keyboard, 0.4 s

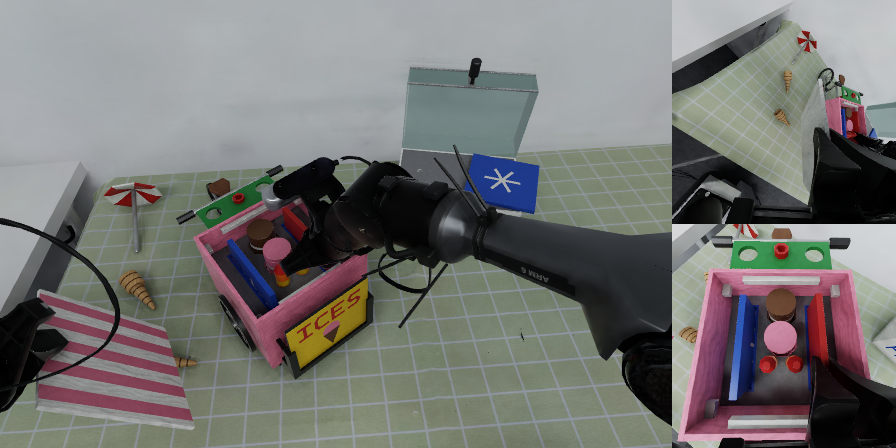R -44 477 374, -33 84 42, 79 1 61, 8. L -296 381 188, 3 72 69, 68 -53 51, 5. Camera 606, -3 75 66, 100 5 0

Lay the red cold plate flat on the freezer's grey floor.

R> d1 r43 s1 x7 L> x5
